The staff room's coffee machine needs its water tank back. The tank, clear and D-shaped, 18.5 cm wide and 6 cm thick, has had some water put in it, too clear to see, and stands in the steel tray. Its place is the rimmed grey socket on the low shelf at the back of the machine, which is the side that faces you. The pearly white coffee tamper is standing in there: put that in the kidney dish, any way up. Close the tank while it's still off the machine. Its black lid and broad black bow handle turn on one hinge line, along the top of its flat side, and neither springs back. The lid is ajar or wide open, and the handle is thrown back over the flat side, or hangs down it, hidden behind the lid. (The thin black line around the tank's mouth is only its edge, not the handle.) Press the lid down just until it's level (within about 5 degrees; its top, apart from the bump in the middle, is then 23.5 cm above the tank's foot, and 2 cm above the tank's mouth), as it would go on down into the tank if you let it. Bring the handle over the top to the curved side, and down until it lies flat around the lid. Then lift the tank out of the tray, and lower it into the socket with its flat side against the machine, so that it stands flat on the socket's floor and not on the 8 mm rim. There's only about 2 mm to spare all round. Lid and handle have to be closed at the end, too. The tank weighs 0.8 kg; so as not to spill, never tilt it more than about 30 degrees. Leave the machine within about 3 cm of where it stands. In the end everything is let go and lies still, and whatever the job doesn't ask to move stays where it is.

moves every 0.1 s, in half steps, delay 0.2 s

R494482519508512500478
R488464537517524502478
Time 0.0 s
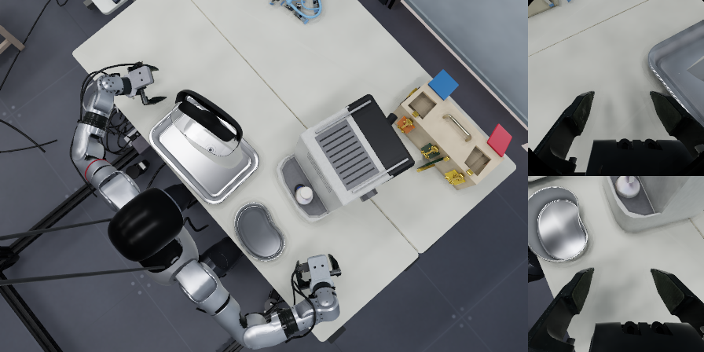C582 R531824240494574567599494514077e491791196 L422828367568569526527510404082e382797307

R482448556526530502487
R482444562527532500500
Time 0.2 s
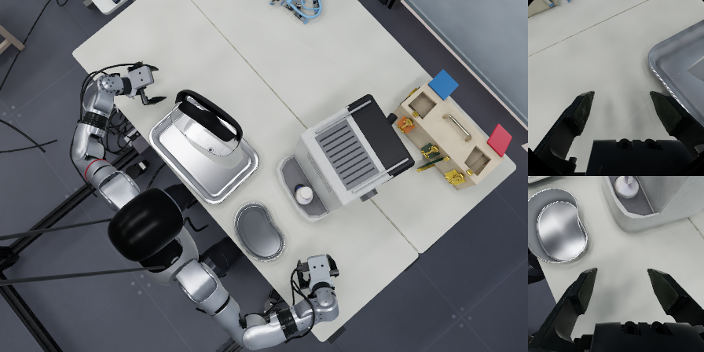C582 R530821243499571570600495506061e490791195 L422828367568569526527510404082e382797307

R482450562527532500500
R479456562527534500500
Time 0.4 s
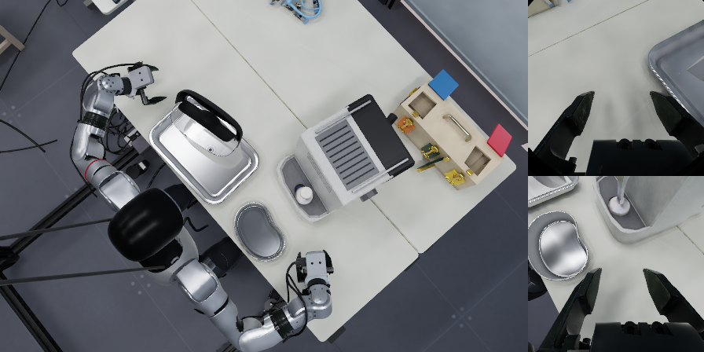C582 R529817247505567574600494499060e488792194 L422828367568569526527510404082e382797307

R478464563526534502500
R475470564524532500500
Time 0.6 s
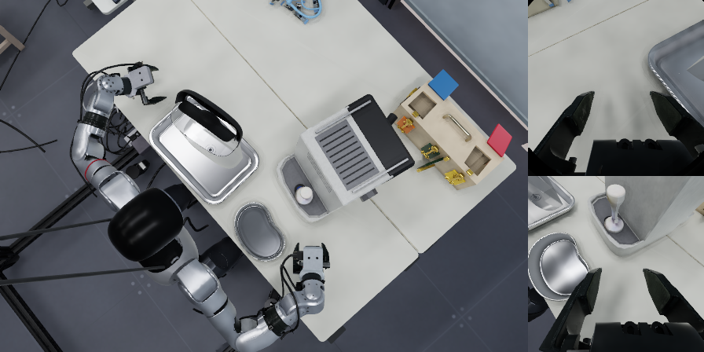C582 R528813252513560579599495488060e487795194 L422828367568569526527510404082e382797307

R484482542516520501500
R483488536511518502500
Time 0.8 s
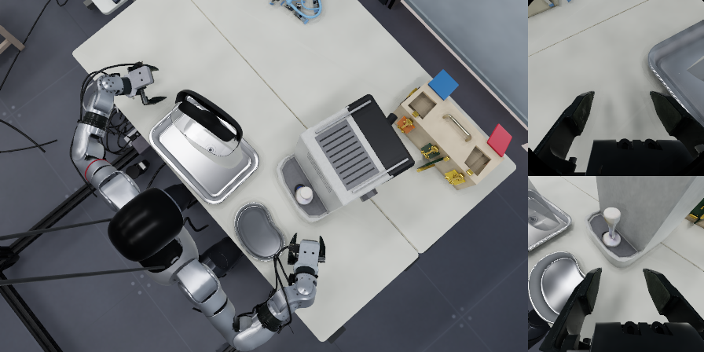C582 R526810258521554582597496477060e486798195 L422828367568569526527510404082e382797307

R486488536511520502500e500526521
R479488541514518502500
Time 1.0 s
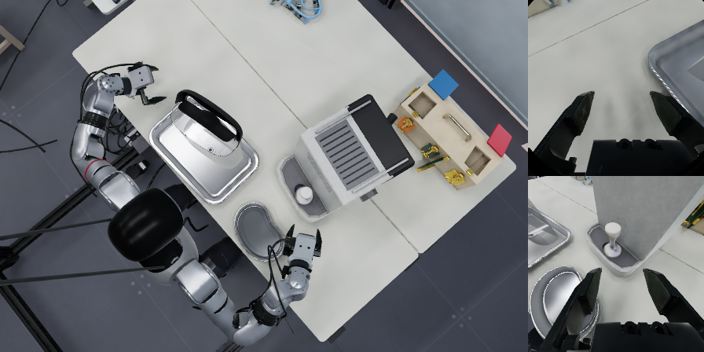C582 R525808262527550582595497470060e486802198 L422828367568569526527510404082e382797307

R484496523507510501500
R487498520507508501500
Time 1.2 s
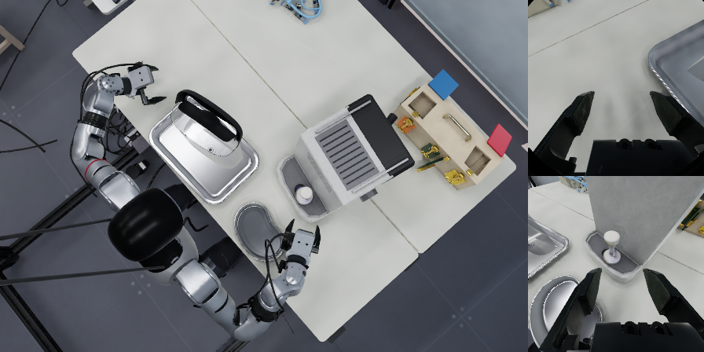C582 R524807264531547583594499465060e485803199 L422828367568569526527510404082e382797307

R490496520507510501500
R487496523507508501500
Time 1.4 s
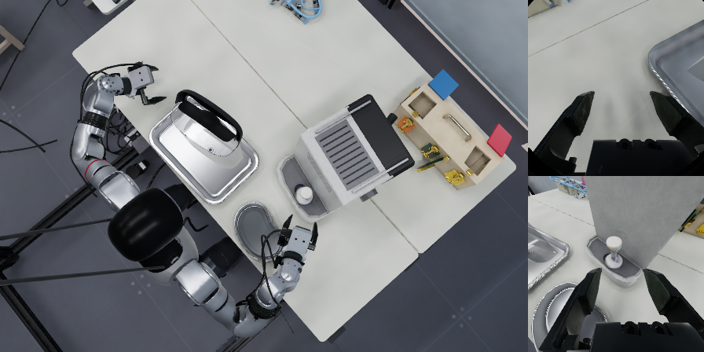C582 R524807266534544583592500462060e485806201 L422828367568569526527510404082e382797307

R487498520504508501500
R490498518504506501500
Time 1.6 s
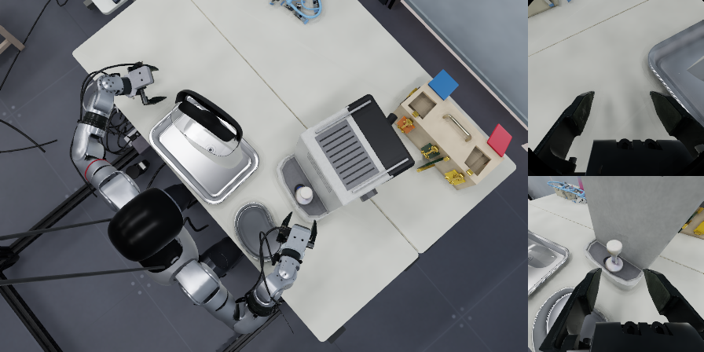C582 R523806267536543583592501460060e485807203 L422828367568569526527510404082e382797307

R488500519504506501500
R488500519504506501500
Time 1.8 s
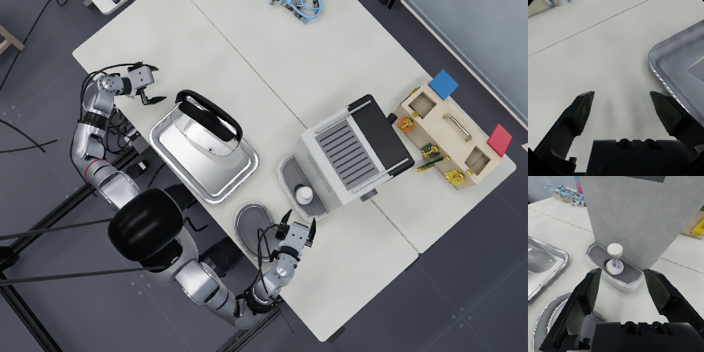C582 R523805269538541583590501457060e485808205 L422828367568569526527510404082e382797307

R488500516
R488502511e500500500
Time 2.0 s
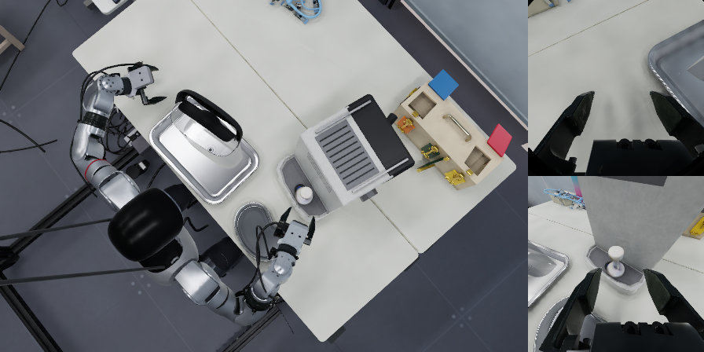C582 R523805270541540582589502455060e485810207 L422828367568569526527510404082e382797307

R492504506e500494492
R490504508
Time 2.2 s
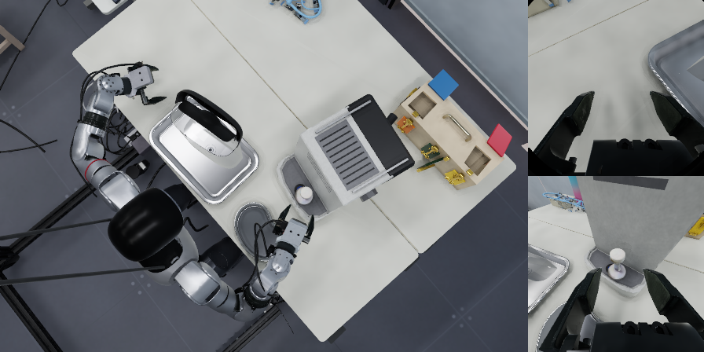C582 R522805270542540582589502454060e485810208 L422828367568569526527510404082e382797307

R495504506
R494504503
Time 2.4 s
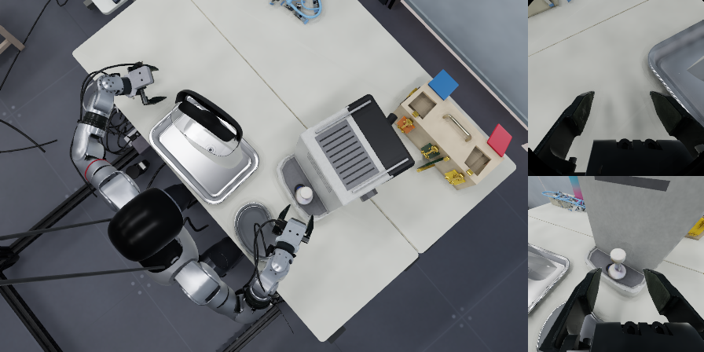C582 R522804271541539582589502454060e485810207 L422828367568569526527510404082e382797307

R496504502
R497504503
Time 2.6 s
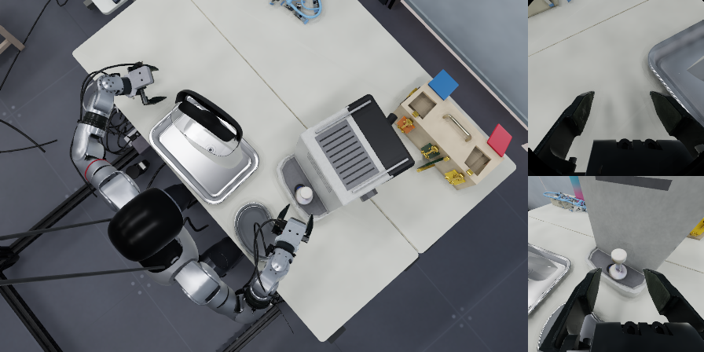C582 R522805271541540582589502454060e485810207 L422828367568569526527510404082e382797307

hold
hold
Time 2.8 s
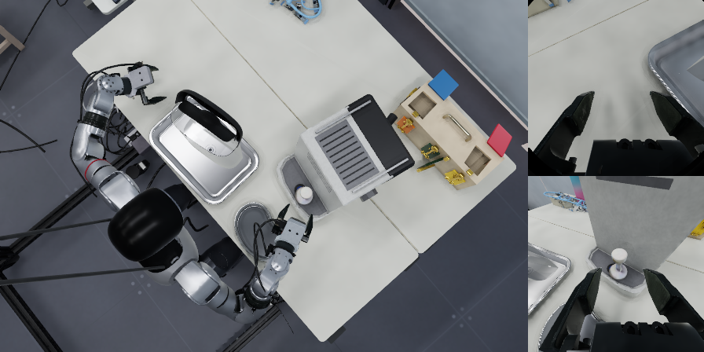C582 R521805271540540582589502455060e485810207 L422828367568569526527510404082e382797307

hold
hold
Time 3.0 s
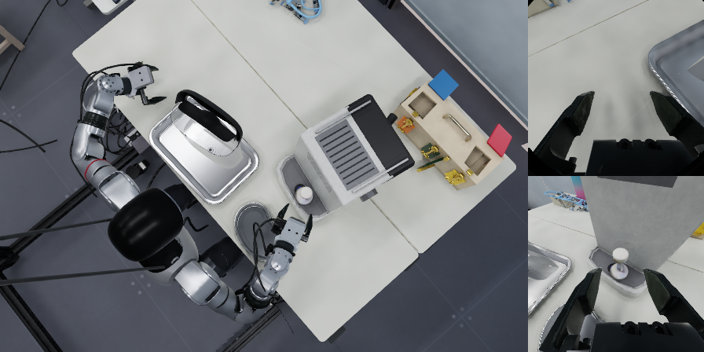C582 R521805271540540582589503455060e485810207 L422828367568569526527510404082e382797307

R508514521
R515526538
R519530544
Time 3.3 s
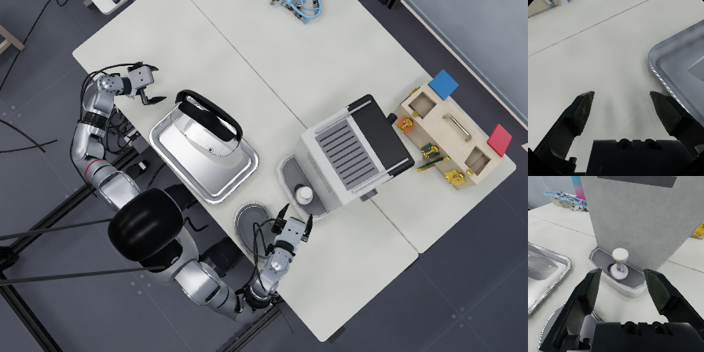C582 R521806273539540583589504456060e485810208 L422828367568569526527510404082e382797307

R519526539
R511518526
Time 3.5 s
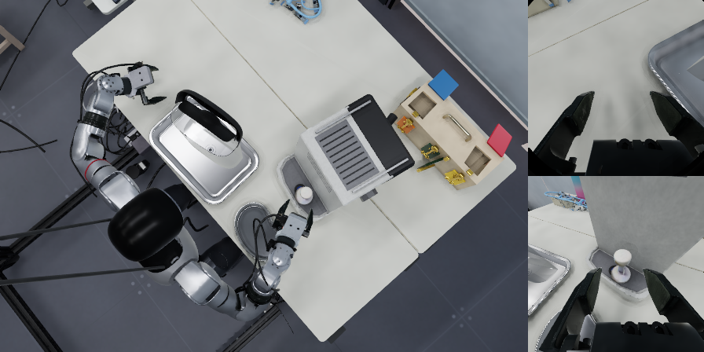C582 R523809277539540583589504455060e486811210 L422828367568569526527510404082e382797307

R510512522
R509508519
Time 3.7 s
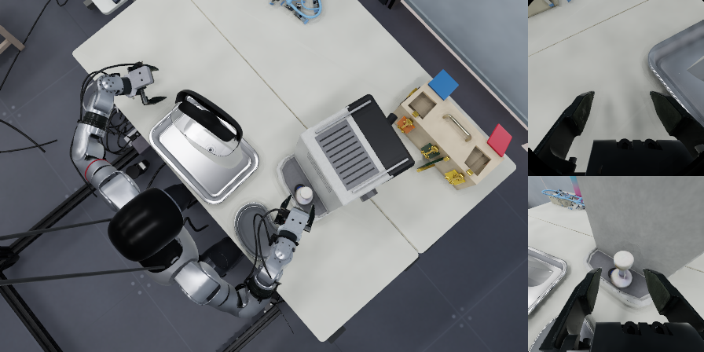C582 R524811279539540583589504455060e486811211 L422828367568569526527510404082e382797307

R511506521
R511506518
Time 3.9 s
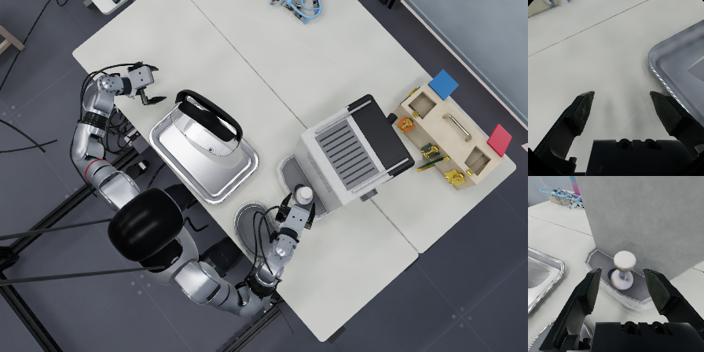C582 R524812280539541582589504455060e487811212 L422828367568569526527510404082e382797307

R509504517
R509502517
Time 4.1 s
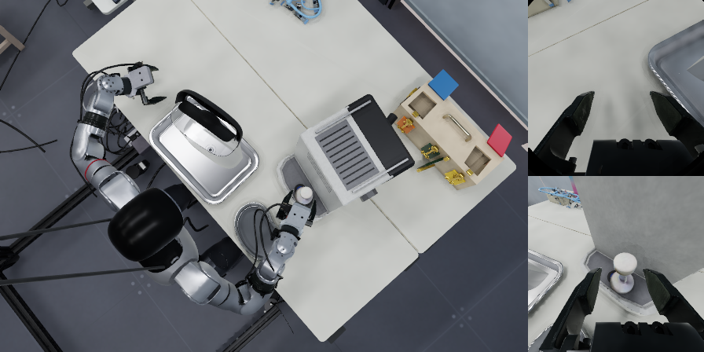C582 R525813282539541582589504455060e487811213 L422828367568569526527510404082e382797307

R506502517
R506500514
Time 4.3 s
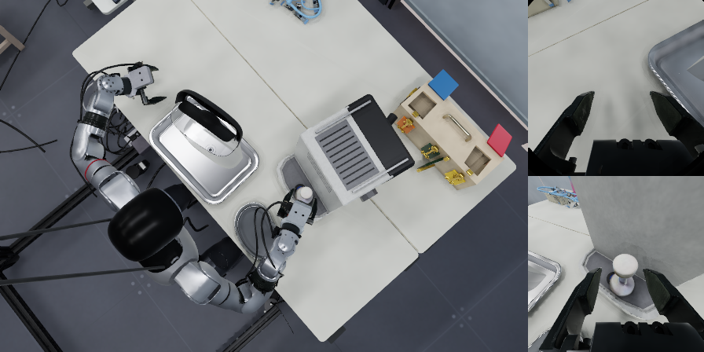C582 R526814283539541582589504455060e487811214 L422828367568569526527510404082e382797307

R505496510501500496460
R503494506503500497460
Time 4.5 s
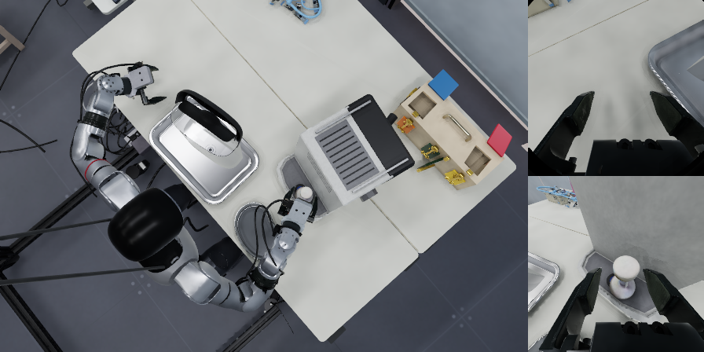C582 R526815284539541582589504455060e488811215 L422828367568569526527510404082e382797307

R503492503503500497460
R500492503501500499469
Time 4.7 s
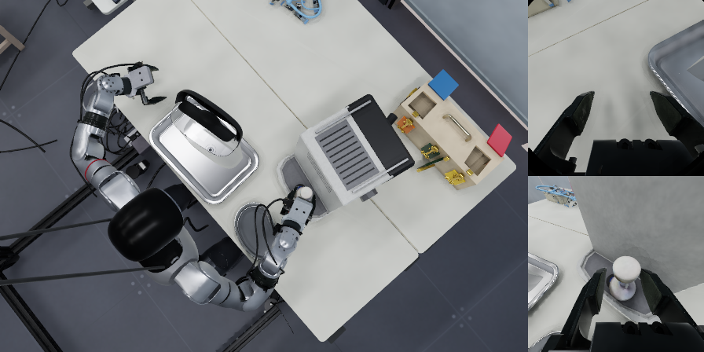C582 R526815284541541582589503454032e488812215 L422828367568569526527510404082e382797307

R500492503501500499468
R500492503501500499468
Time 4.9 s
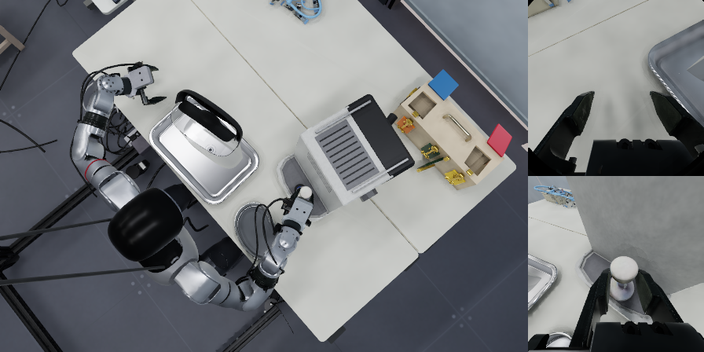C582 R526815284540541582589503455032e488812215 L422828367568569526527510404082e382797307

R500492503
R500494503
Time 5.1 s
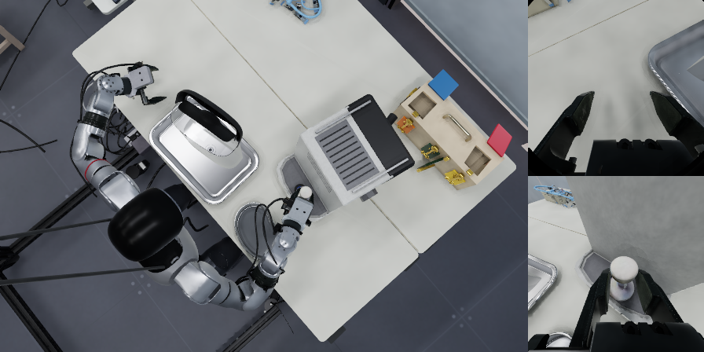C582 R526815284540541582589503454032e488812215 L422828367568569526527510404082e382797307

R500494503
R500494503
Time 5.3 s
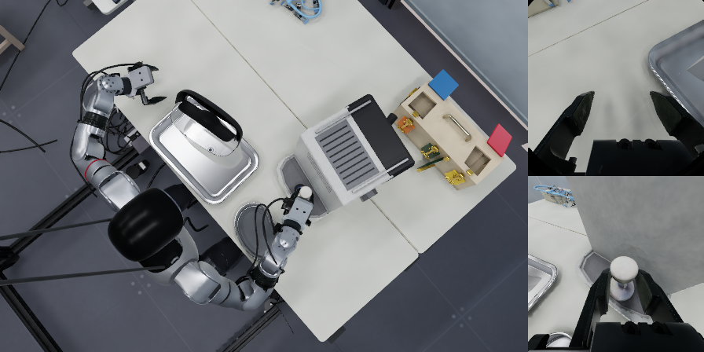C582 R526815284540541582589503454032e488812215 L422828367568569526527510404082e382797307

R501494501
R501494501
R501494501
R501496501
R501496501
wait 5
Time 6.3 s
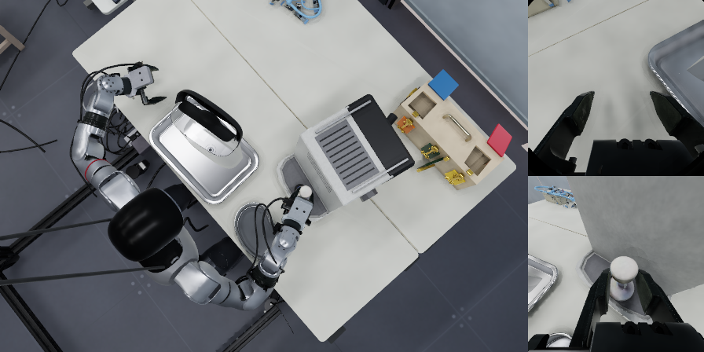C582 R526814285540540582589503455032e488812215 L422828367568569526527510404082e382797307

hold
R490478493500498500490
R482458487500496500490
R462464474500482500490
R449486464499472501490
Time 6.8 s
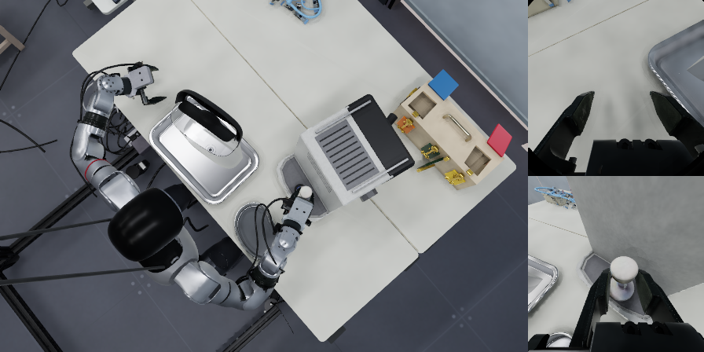C582 R526811284540540583589502455032e488811215 L422828367568569526527510404082e382797307

R438508455497462503490
R433508458501458501490
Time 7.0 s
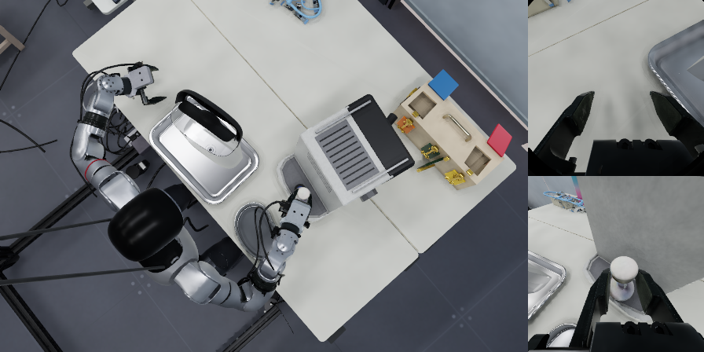C582 R522809280535541584592501461032e488810211 L422828367568569526527510404082e382797307

R435506455503458500490
R435506455504458498490
